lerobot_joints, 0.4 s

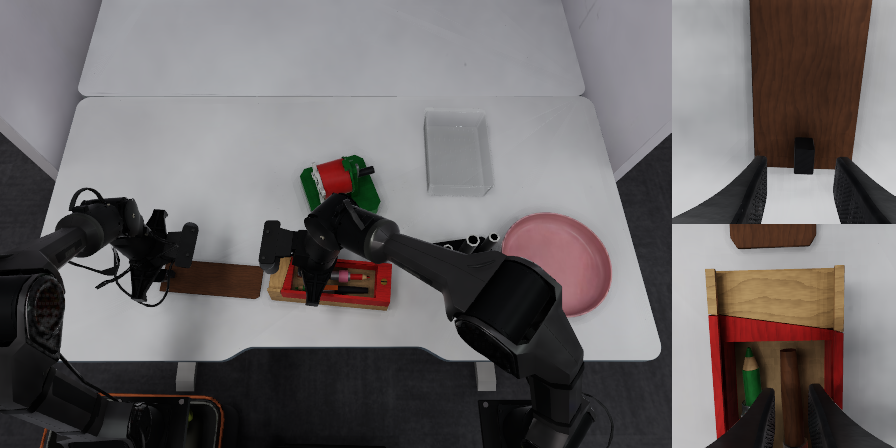R joints 51 120 -86 6 52 -39, 263 44 79, 1 19 -98, 100 -8 -1, 18. L joints 6 103 -47 -2 39 99, 277 318 46, 1 -1 -100, -100 8 -1, 35. Camera -4 -4 876, 41 0 -91, 0 -100 0
{"right_j1.pos": 51.4, "right_j2.pos": 120.1, "right_j3.pos": -85.6, "right_j4.pos": 6.1, "right_j5.pos": 51.7, "right_j6.pos": -38.6, "right_grip.pos": 18, "left_j1.pos": 5.8, "left_j2.pos": 102.5, "left_j3.pos": -47.4, "left_j4.pos": -1.6, "left_j5.pos": 39.3, "left_j6.pos": 98.9, "left_grip.pos": 35}

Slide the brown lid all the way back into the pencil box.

{"right_j1.pos": 51.4, "right_j2.pos": 120.1, "right_j3.pos": -85.6, "right_j4.pos": 6.1, "right_j5.pos": 51.7, "right_j6.pos": -38.6, "right_grip.pos": 17, "left_j1.pos": 5.7, "left_j2.pos": 105.3, "left_j3.pos": -46.3, "left_j4.pos": -1.7, "left_j5.pos": 36.0, "left_j6.pos": 98.9, "left_grip.pos": 28}
